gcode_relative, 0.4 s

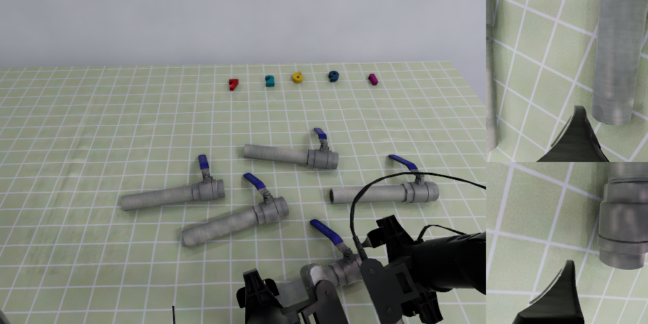R 202 -169 51, 33 20 -92, 88 30 38, 69. L 145 16 43, 47 4 -88, -84 -30 -46, 54. Camera 32 38 551, 62 0 -78, -2 -100 -2

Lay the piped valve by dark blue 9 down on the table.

T1 G91 G1 X-1.3 Y-1.3 Z3.5 A0.0 B0.0 C0.0 S69.7
T2 G91 G1 X-2.6 Y-0.9 Z5.3 A0.1 B0.0 C0.1 S53.7
